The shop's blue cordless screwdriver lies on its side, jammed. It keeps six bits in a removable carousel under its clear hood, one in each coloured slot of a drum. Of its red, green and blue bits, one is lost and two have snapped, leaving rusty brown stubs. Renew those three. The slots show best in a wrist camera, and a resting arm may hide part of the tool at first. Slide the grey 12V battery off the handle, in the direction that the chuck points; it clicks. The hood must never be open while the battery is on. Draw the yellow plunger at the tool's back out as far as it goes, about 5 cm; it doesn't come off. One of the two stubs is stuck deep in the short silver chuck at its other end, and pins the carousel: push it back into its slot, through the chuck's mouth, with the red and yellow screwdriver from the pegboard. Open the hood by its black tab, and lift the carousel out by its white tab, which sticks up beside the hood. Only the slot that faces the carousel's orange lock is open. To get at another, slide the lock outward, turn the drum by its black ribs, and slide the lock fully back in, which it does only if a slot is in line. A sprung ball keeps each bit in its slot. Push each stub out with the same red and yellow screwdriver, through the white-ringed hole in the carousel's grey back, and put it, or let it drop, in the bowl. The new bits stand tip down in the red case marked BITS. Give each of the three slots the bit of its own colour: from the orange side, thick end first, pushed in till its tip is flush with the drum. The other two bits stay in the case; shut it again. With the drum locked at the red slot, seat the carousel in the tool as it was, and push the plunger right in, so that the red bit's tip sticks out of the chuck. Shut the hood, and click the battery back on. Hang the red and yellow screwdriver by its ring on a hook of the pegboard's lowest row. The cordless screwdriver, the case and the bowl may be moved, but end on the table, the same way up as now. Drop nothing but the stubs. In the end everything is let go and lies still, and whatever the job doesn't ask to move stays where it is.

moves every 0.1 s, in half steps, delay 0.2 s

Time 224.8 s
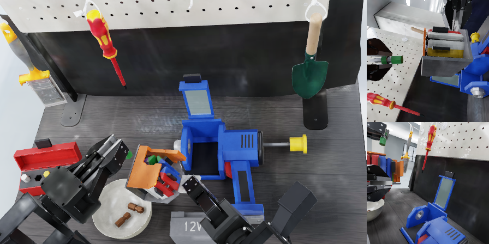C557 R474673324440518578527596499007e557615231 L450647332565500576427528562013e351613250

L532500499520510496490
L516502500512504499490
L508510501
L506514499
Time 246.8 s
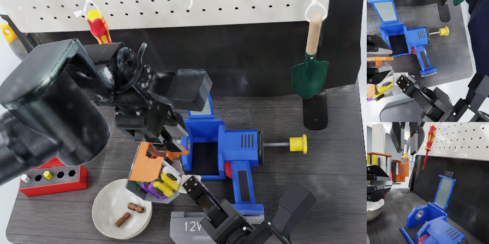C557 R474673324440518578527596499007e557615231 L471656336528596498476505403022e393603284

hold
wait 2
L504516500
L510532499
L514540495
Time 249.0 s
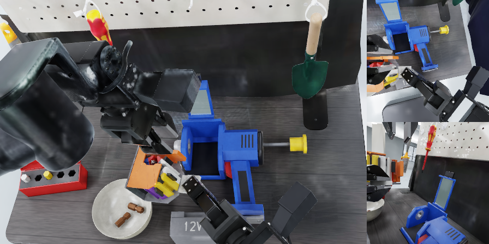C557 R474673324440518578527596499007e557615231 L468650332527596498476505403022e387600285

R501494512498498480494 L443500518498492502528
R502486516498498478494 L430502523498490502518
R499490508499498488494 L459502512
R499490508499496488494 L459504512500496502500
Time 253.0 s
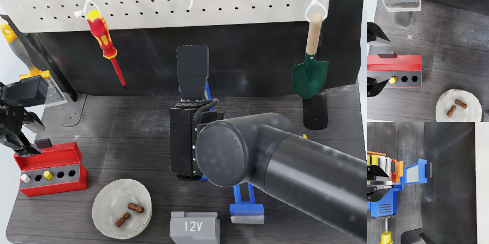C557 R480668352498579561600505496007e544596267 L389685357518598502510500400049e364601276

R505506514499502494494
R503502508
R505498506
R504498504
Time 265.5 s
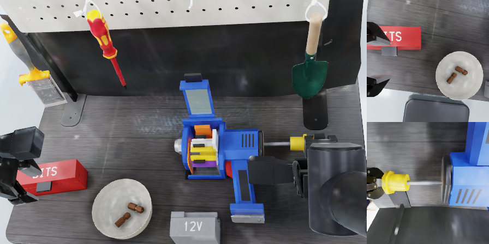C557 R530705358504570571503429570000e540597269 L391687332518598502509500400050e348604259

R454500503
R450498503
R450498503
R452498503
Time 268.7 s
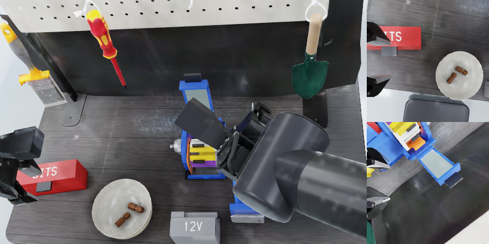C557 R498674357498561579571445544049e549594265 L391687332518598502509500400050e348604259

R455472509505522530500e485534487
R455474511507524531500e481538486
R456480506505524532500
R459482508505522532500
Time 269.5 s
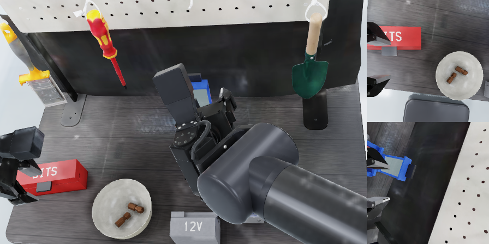C557 R482665361500554584596478514049e542605262 L391687332518598502509500400050e348604259

R472490503502514520500
R486496501501508510500
R490498503501508508500
R488496503501508510500
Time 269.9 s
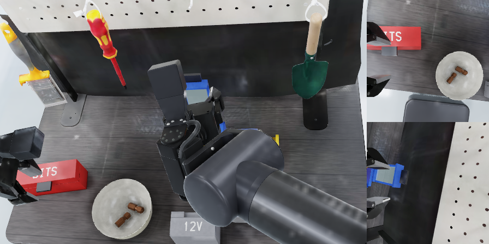C557 R478662362501552586599489505049e539607261 L391687332518598502509500400050e348604259

R484496504501508510500
R488496503503508510500
R486496501503508510500
R488496501501508508500
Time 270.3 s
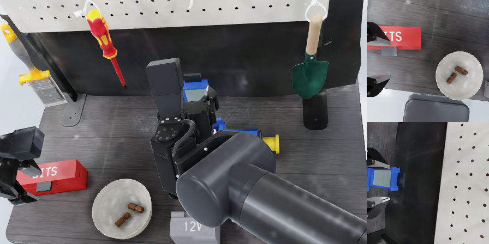C557 R476661363502550586600496500049e537609261 L391687332518598502509500400050e348604259

R490498503501506506500
hold
hold
hold
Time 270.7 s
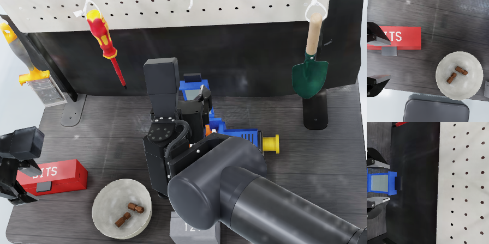C557 R474661363504550587600500496049e534610261 L391687332518598502509500400050e348604259

hold
R501500530500500500495
R504500560500500500495
R504496558500500500492
R505508548500500500494
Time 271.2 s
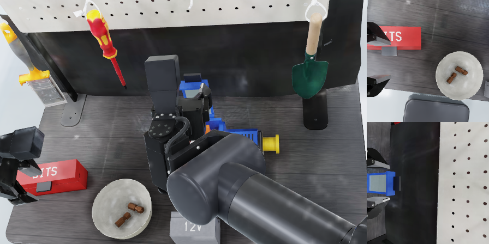C557 R474661369503550587600500496046e531610263 L391687332518598502509500400050e348604259

R503522546
R503514530500502498492
R501502510500502498495
R500498502500500500492
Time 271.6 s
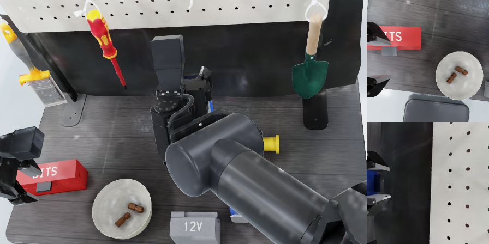C557 R475664377504550586600500495039e525608267 L391687332518598502509500400050e348604259

R500498500500500500492
R500498500500500500492
R498498500500498500492
R498498500500498500495
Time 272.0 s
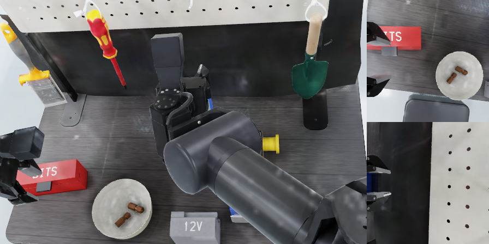C557 R475664377504550586600500495032e524608267 L391687332518598502509500400050e348604259

R498498500500498500495
R497498470500500500506
R496498440
R497502454498498500500
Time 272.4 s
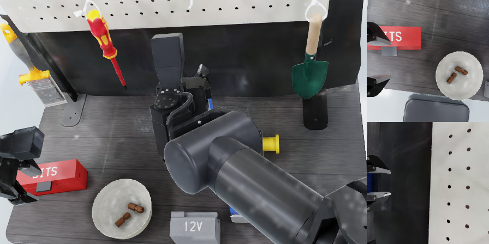C557 R475663375504550586600500495032e526609266 L391687332518598502509500400050e348604259

R497512454
R496520438496500500500
R497520452
R497530452
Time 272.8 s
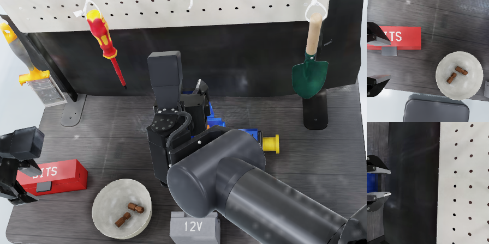C557 R474664365504551586600500495032e532611262 L391687332518598502509500400050e348604259

R496540438
R497536450
R497542454
R497550448
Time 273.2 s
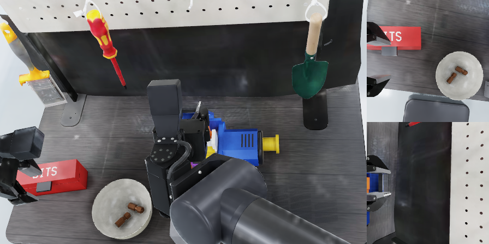C557 R474668356504551586600500495032e535614256 L391687332518598502509500400050e348604259

R498544456e499524468
R498550460500498500500e495526466
R498554460506500501500
R498550464
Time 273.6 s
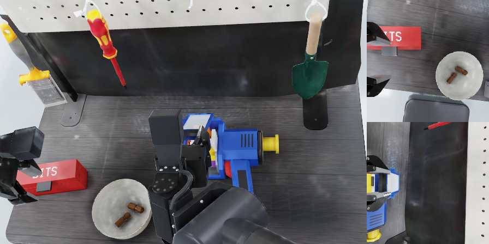C557 R473675349503549587600501496032e535618251 L391687332518598502509500400050e348604259

R499552470498500498500
R500546478504500500500
R499554474
R500536482
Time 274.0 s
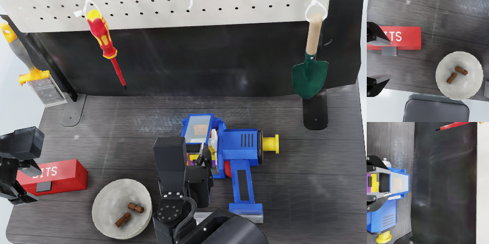C557 R473684344503546589600501496032e533622247 L391687332518598502509500400050e348604259

R501528488500500498500
R501528490
R501530490500500500500
R501524490
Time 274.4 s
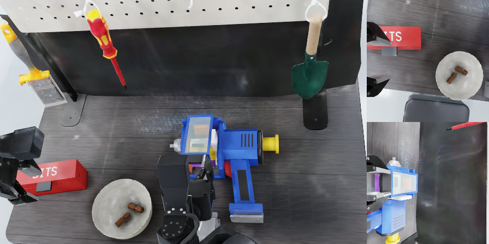C557 R473690341504545589600500496032e530624245 L391687332518598502509500400050e348604259

R501522492500500498500
R501522492
R501522490500500500500
R501522490
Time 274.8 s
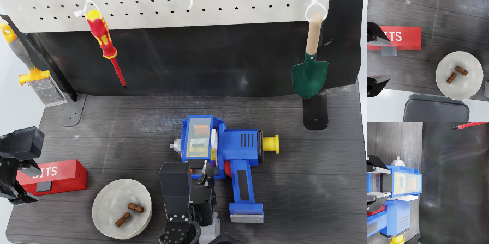C557 R473693341504544589600500496032e527625244 L391687332518598502509500400050e348604259

R501520490
R499512494
R499508494
R499508494
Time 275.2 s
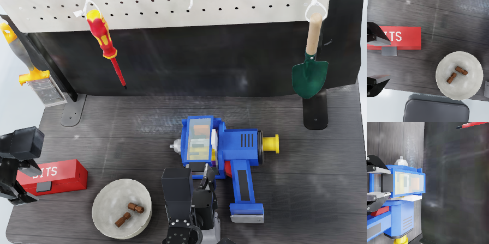C557 R473695340504544590600501496032e526626243 L391687332518598502509500400050e348604259

R499508494
R499508494
R499508494
R499508494
R499506494
R499506494
R500506496
R500506496
R499506494
R499506494
R500504498500500500525 L529496507503494492490
R500502500500500500525 L559492512506488483490
R498496504500500500518 L561492510506488483493
R496494504500500502505 L561494510506488481500
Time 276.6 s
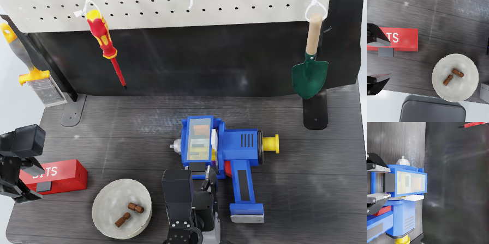C557 R473696340504544590600500496052e526626243 L397686333524597505513502401042e349606259

R499492506 L568492513508486479500
R498494504 L559494508506488483500
R498478480498500500540 L555494507506488483500
R498460456494500501540 L559492510508486481500
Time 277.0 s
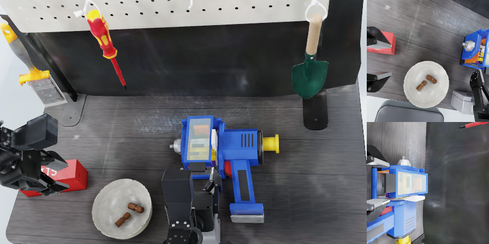C557 R473696340503545589600501496055e528626243 L410685336535593513523505403040e353611258

R497458446490498501539 L561492510506488481500
R493474450482498502521 L565494510506488481500
R493488454476500500509 L570492513508484479500
R495490468480500500500 L559494508506488481500
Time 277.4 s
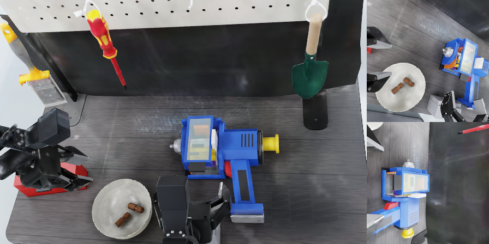C557 R472691329503554584600500496105e535624241 L422683338545587522533507406040e358616255

R495492472480500502500 L557494508506488481500
R499498466476500500500 L565492512508486479500
R497496474480500500500 L559494506506488481500
R497500474480500500500 L557496508506488483500
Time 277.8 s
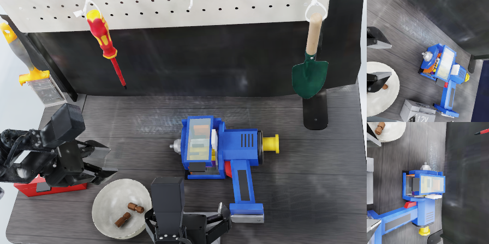C557 R471692320503569573600499496107e539622241 L435681341554578532543507410040e365622253

R499506466476500500500 L564494514506484481500
R499504474482500500500 L559494508504488481500
R499506474482500500500 L557494508506488481500
R497512470478500500500 L557496510506486481500
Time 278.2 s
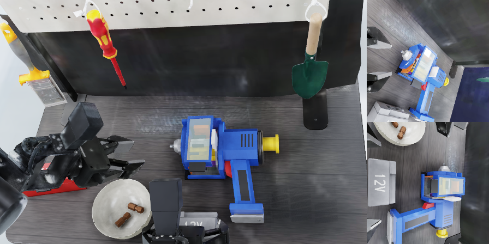C557 R471694312503580560600498497107e540621242 L448680343560569541552505414040e374627250

R498508476480500500500 L557496504504488481500
R499500492490502499500e494506497 L530498503503494490500
R500496504e495506494 L522500504503494492500
R500496504 L525498508503492492500
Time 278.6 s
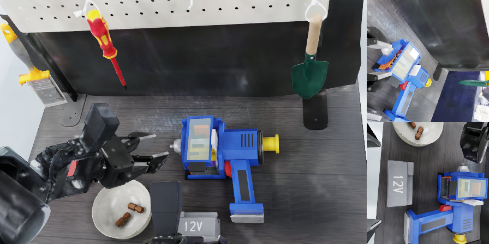C557 R470697306503587548600497498107e540621242 L458679345564560548558503419040e381630247

R502496504 L528500503501494492500
R500496504 L522498504501496494500e503498506
R500496504 L516498502501496494500e495496509
R500496504 L513498505
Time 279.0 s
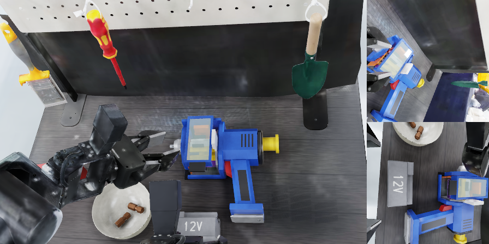C557 R470697306504588548600497498107e540622242 L463678346565555552562500422040e384631246

R500496504 L513500505502498498500
R500496504 L515496505504496496500
R500496504 L514496503503496494500
R500496504 L508502501e491494509
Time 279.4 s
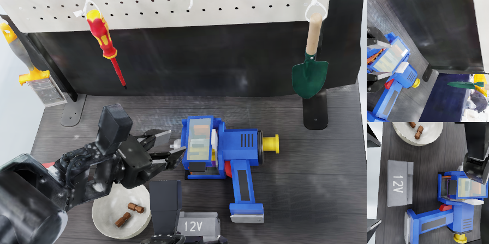C557 R470697306504587548600497497107e540622242 L466678347565552555564501423040e385631247

Le487494513
hold
hold
hold
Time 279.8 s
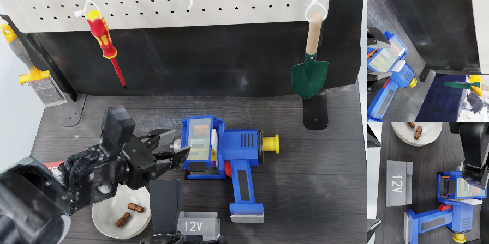C557 R470696307504587549600497497107e539622242 L467678347566551556565500424040e385630248

hold
R501520514496500502495 L514520517
R503540528492500505495 L529540531
R505540528492500505494 L535540527
R502542524496500502494 L526538522
R502546522498500500494 L520540518e524484538
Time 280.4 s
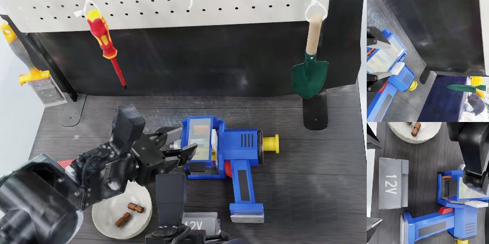C557 R470702311501589545600500497102e537622244 L471684351566551556565500424040e390629252

R501530512 L511528509e507484531
R500512504500500498494 L496522500
R498504500500500500494 L487526493
R498502498500500500494 L489526489
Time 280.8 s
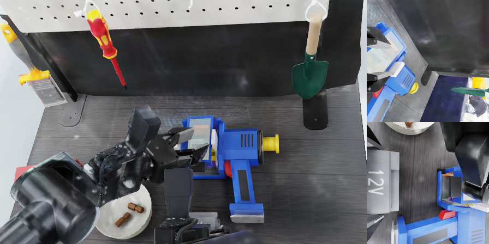C557 R471708314501589545600500497096e534622246 L474689354566550556565500424040e394627257

R498502498500498500494 L489526489496500504500
R498502496500498500494 L489526489494500505500e492498503
R498502496500500500494 L489526489494500505500e492498503
R500504496500500500494 L489526489495500507500
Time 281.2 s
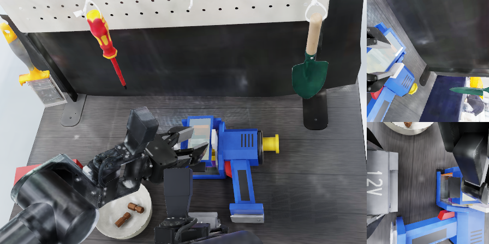C557 R471708314501589545600500497088e534622246 L474689354567548557565500424040e394627258

R500504496500500500495 L489526487494500505500
R500504496500498500495 L489526487494500505500
R504494496502500500507 L489526487494500505500
R507488493 L489526487494500505500
